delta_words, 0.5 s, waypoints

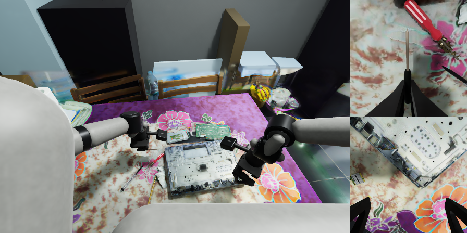R 236 566 283, -8 99 7, 59 0 81, 89. L -142 642 425, 0 100 -1, 3 -1 -100, 7. Base. Camera 695, 0 72 69, 100 0 0

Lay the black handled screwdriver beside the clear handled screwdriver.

R right 0 L left 40 down 7 near 58 ccw 34 close 7 B500500500
